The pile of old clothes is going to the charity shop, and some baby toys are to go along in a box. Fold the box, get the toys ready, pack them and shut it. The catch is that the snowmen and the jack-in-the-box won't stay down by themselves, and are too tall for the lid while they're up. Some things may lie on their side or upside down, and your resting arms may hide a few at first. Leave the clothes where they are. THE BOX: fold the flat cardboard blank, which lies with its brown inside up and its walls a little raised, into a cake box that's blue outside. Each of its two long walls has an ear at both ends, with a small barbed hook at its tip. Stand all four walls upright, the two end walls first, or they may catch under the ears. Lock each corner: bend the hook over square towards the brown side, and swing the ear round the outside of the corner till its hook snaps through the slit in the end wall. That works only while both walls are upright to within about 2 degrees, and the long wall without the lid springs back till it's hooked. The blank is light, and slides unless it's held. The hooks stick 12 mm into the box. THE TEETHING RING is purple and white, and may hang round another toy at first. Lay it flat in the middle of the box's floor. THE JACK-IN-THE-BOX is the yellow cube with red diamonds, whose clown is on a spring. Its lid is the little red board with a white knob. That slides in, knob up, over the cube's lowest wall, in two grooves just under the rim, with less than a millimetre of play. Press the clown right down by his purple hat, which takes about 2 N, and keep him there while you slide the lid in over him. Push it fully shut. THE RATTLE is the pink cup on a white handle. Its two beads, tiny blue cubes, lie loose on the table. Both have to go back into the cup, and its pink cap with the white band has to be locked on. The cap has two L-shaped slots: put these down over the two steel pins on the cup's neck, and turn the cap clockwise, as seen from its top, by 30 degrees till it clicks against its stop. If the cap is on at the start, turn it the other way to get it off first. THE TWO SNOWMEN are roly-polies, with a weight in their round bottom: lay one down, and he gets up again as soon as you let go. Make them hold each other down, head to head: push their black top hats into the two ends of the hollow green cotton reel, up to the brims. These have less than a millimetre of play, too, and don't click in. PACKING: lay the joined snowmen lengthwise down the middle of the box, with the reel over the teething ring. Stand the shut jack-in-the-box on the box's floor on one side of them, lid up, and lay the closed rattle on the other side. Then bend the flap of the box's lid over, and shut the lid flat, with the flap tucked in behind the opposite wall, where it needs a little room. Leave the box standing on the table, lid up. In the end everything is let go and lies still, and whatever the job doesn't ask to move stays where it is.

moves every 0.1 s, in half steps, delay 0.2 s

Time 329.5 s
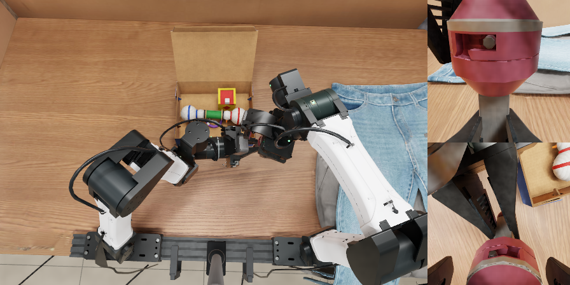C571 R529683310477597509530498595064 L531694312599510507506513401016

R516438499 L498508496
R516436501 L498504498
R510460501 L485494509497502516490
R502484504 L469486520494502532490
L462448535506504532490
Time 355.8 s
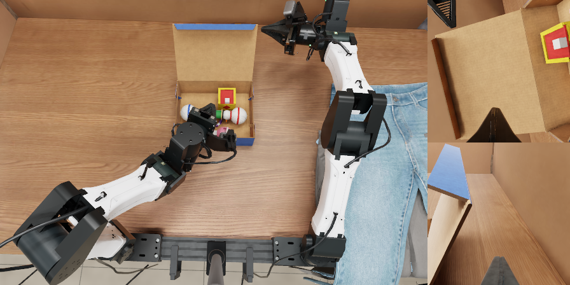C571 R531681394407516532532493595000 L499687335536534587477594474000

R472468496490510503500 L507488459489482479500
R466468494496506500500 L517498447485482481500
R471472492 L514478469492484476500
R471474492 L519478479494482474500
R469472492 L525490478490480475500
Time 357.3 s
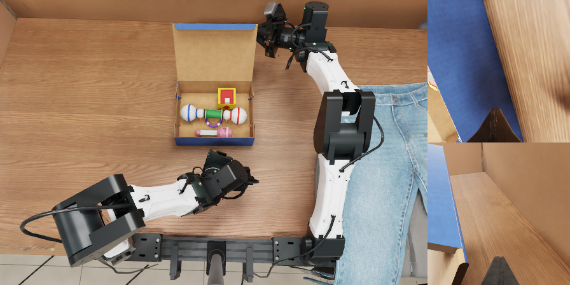C571 R521680394409518538539501592000 L503719314515568572472572437000

R496498496 L546504525494490474500
R496500496 L547498537494490474500
R494490470498500500500 L543490551498490474500
R494480444498500496500 L532482558500492476500
R493468428496502494500 L523482541499494480500
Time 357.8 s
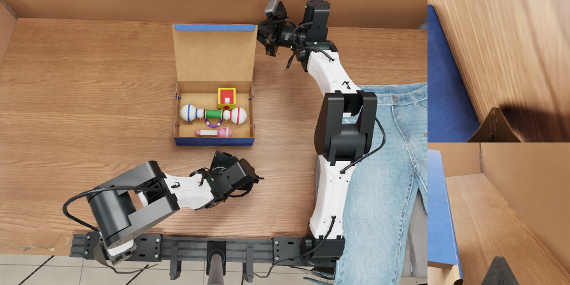C571 R521679393409518538539501592000 L507727316513572568473568432000

R491462424499504490500 L522482527499496482500
R489470423501504488500 L523482517499498484500
R487480421501502486500 L523482515499498484500
R485494421499502486500 L521480515499498482500
R485504421499502486500 L521480513499496482500
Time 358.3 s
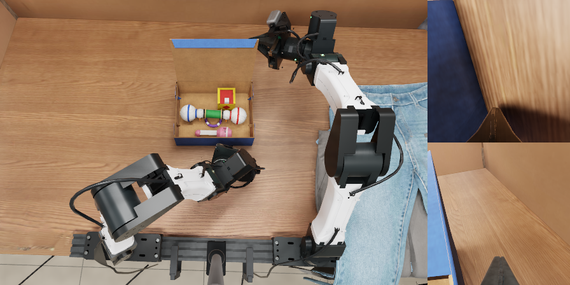C571 R522673376413526542545505589000 L508727321514572568476569432000

R485514419497502486500 L519482511501496486500
R485520419495502486500 L517482509501496488500
R485530421493502486500 L513482509503496490500
R485538421491502487500 L509484509504498494500
R483550423489502487500 L505484510506498496500
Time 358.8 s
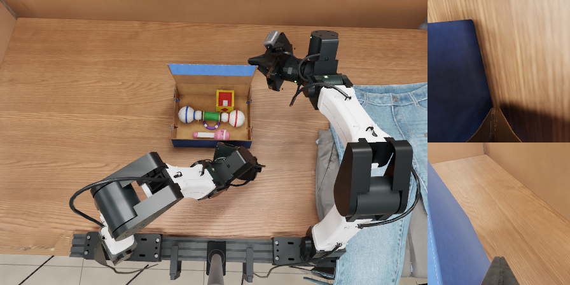C571 R521673362418534546550502587000 L510727321517573566479568430000

R483558427489502487500 L505484510506498496500
R484568433489500489500 L503486508506498498500
R484576437489500489500 L501488508
R484584441487500489500 L501488508
R484592443485500489500 L500488506
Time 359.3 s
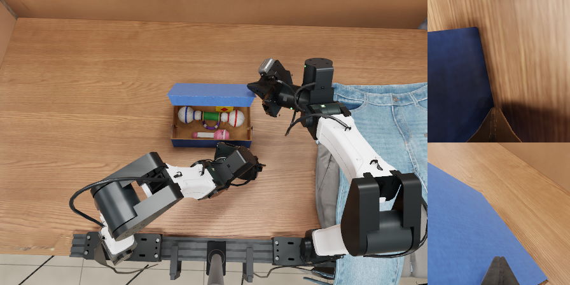C571 R520680347424542550555499584000 L510727321518573566481568430000

R485598451485502489500 L500490506
R489598459483502489500 L500490506
R492582470483502491500 L500490506
R497574478483504489500 L500490506
R497574482481506489500 L500490506
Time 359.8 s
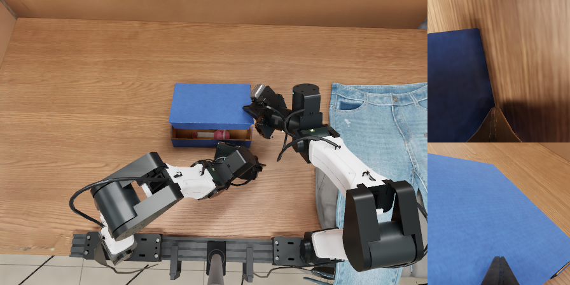C571 R518693338428548550556497583000 L510727321519573566481569430000

R499568484481506491500 L500492504
R501568488481506491500 L500492504
R503570488481506491500 L500492502
R503570488481506491500 L500494502
R503570490481504491500
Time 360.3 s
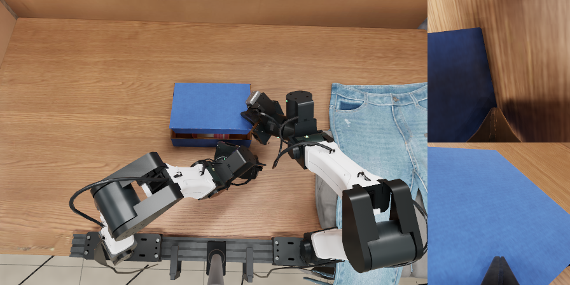C571 R517697336431551551558496582000 L510726322518572567481569430000

R505568492484504493500
R505566492484502495500
R507568490484502495500 L500504496
R507572490482502493500 L500506496
R507572488482502493500 L500506496
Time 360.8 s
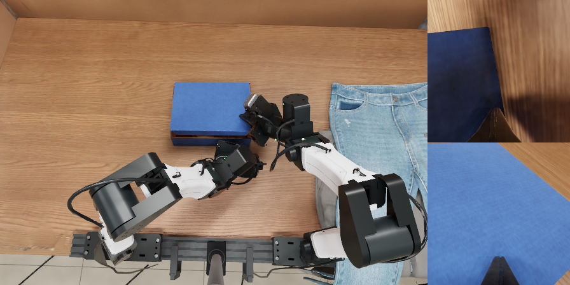C571 R517700336432552552558495581000 L510725322518571568482571431000

R507564490482502493500 L500504496
R507560488484502493500 L500504496
R507558490484502495500 L500504496
R507558490484502493500 L500504496
R507556488482502493500 L500504496
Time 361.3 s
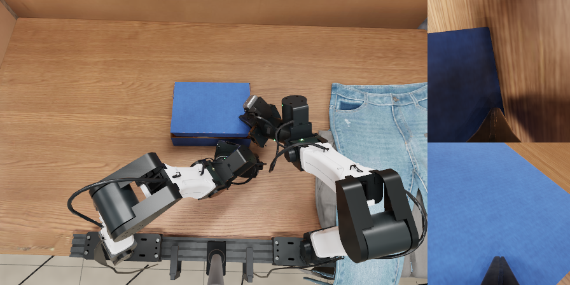C571 R517702336432552552558496581000 L510725322518571568482571431000

R509554489484502493500 L500504496
R507546490486502495500 L500504496
R507534491490502497500 L500504496
R506522494494502496500 L500504496
R506512496 L500504496
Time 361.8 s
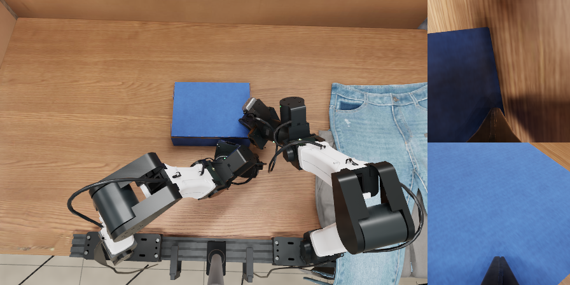C571 R517707335433555549558499581000 L511725322518571568482571431000

R504508498 L500504496
R504508498 L500504498
R504508498 L500504498
R504508498 L500504498
R504508498 L500504498
R504508498 L500504498
R504508498 L500504498
R504508498 L500504498
R504508498 L498504498
R504508498 L498504498
R506484498 L497490478
R506458498 L495478458
R524436498500502498540 L475458460500500500540
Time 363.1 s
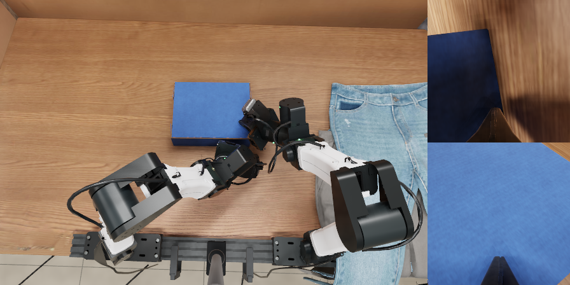C571 R517708335433556548558500581000 L511725322518571568482570431000

R539414508508502501540 L456450467500498498540
R555396518518500503540 L433450480500496502540
R568378530526500504540 L425452487500498502540
R562360532533494508531 L418456495498498504531
R558352530537490508511 L418458495498500506512
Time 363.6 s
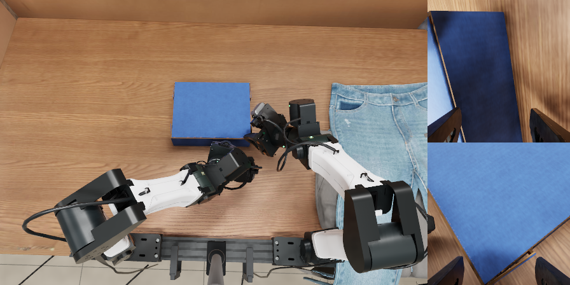C571 R527705327438567540562511577069 L503712317520570568484571432069

R532376530537488508500 L445480492496502506500
R510400531537488508500 L473502490496504506500
R496422528533488508500 L487524487494506506500
R496428526528492506500 L487528487495504508500
R496430526526494506500 L487528489494502506500
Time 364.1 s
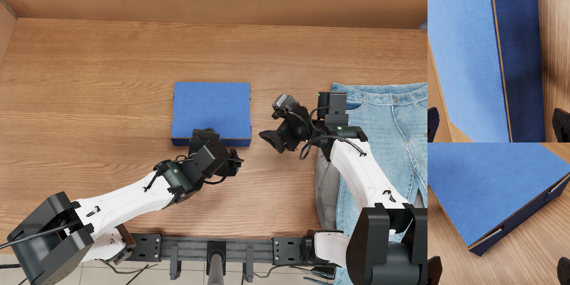C571 R535695328437565542561508579080 L495703318520569570485572433080

R496430526526494506500 L489522491494500506500
R497440522522496507500 L491518493496500504500
R499460514514498505500 L494514494
R498484506506498502500 L494512496
R500496504 L498506498
